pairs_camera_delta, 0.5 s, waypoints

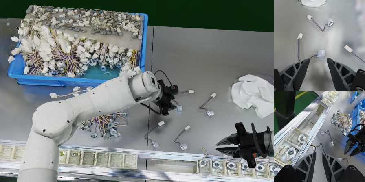R 287 188 836, -68 21 70, -33 -94 -4, 12. L 152 49 1037, 57 28 77, 10 91 -40, 37. Camera 1041, 0 -42 -91

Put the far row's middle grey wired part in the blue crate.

R: position x=+1 y=+0 z=+0 rotation rx=+0.1 ry=+0.0 rz=+0.2 grip=-1 | L: position x=+3 y=+11 z=+12 rotation rx=-0.4 ry=-0.1 rz=+0.3 grip=+1
